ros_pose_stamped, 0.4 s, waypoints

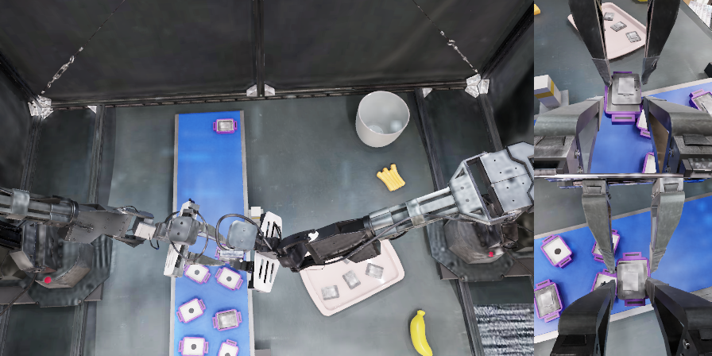R -32 76 116, 14 71 -69, 97 -23 -3, 28. L -22 104 107, -20 -83 -52, -97 24 0, 37. Camera -238 21 1019, 39 -2 -92, -6 -100 0
right_pose: {position: {x: -0.0315, y: 0.0763, z: 0.1164}, orientation: {x: -0.724, y: -0.567, z: -0.300, w: 0.255}}
right_gripper: {position: 0.0279}
left_pose: {position: {x: -0.0216, y: 0.1044, z: 0.1067}, orientation: {x: 0.538, y: -0.686, z: 0.303, w: 0.385}}
left_gripper: {position: 0.0369}

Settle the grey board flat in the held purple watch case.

right_pose: {position: {x: -0.0269, y: 0.0804, z: 0.1160}, orientation: {x: -0.728, y: -0.560, z: -0.303, w: 0.254}}
right_gripper: {position: 0.0220}
left_pose: {position: {x: -0.0218, y: 0.1044, z: 0.1063}, orientation: {x: 0.541, y: -0.682, z: 0.306, w: 0.386}}
left_gripper: {position: 0.0262}
